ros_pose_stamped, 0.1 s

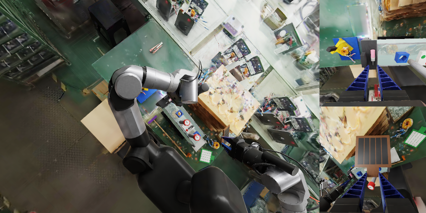R 329 -100 385, 16 30 -94, -58 -75 -34, 36. L 296 266 293, 0 0 -100, -8 -100 0, 26. Camera 75 312 1058, 18 -4 -98, 71 -68 16
right_pose: {position: {x: 0.3292, y: -0.1004, z: 0.3855}, orientation: {x: -0.934, y: 0.313, z: -0.028, w: 0.171}}
right_gripper: {position: 0.0357}
left_pose: {position: {x: 0.2962, y: 0.2659, z: 0.2932}, orientation: {x: 0.999, y: -0.040, z: 0.002, w: 0.002}}
left_gripper: {position: 0.0263}

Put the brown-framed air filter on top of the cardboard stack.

right_pose: {position: {x: 0.3392, y: -0.1022, z: 0.3865}, orientation: {x: -0.956, y: 0.249, z: -0.080, w: 0.137}}
right_gripper: {position: 0.0221}
left_pose: {position: {x: 0.2962, y: 0.2660, z: 0.2934}, orientation: {x: 0.999, y: -0.040, z: 0.002, w: 0.002}}
left_gripper: {position: 0.0250}
